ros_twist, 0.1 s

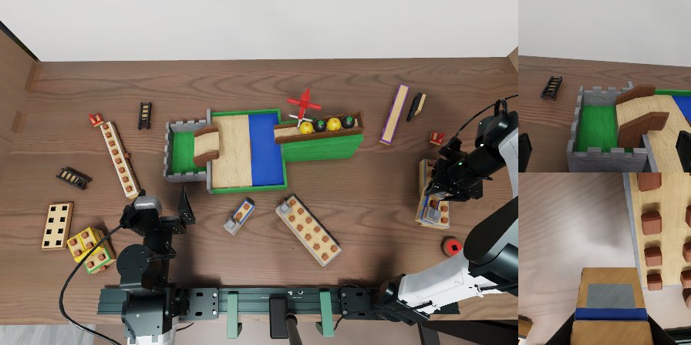R 255 -387 108, -18 16 -97, -40 -91 -7, 31. L 240 263 183, 99 5 -14, 6 -100 6, 91. Camera 60 37 806, 34 2 -94, 0 -100 -2

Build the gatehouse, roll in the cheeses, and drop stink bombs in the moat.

right_twist: {linear: {x: -0.024, y: -0.092, z: -0.022}, angular: {x: -0.06, y: 0.03, z: 0.26}}
right_gripper: {position: 0.017}
left_twist: {linear: {x: 0.000, y: 0.000, z: 0.000}, angular: {x: 0.00, y: 0.00, z: 0.00}}
left_gripper: {position: 0.091}
